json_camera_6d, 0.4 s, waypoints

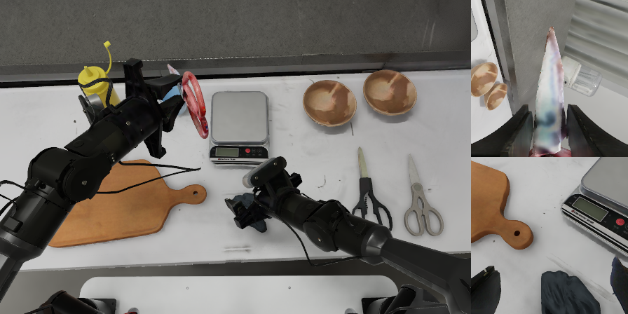R 25 68 788, -55 -17 82, 75 -53 40, 89. L -94 -107 603, 51 -58 63, -9 -77 -64, 27. Camera 863, -1 -39 -92
{"right": {"position": [0.025, 0.068, 0.788], "rotation": [-0.365, -0.831, -0.419, 0.748, -0.530, 0.400], "gripper": 0.089}, "left": {"position": [-0.094, -0.107, 0.603], "rotation": [-0.856, -0.267, 0.442, -0.089, -0.767, -0.636], "gripper": 0.027}}

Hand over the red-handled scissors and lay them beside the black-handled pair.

{"right": {"position": [-0.011, -0.021, 0.728], "rotation": [-0.101, -0.993, -0.063, 0.742, -0.117, 0.660], "gripper": 0.090}, "left": {"position": [-0.094, -0.107, 0.603], "rotation": [-0.856, -0.268, 0.441, -0.088, -0.767, -0.636], "gripper": 0.000}}
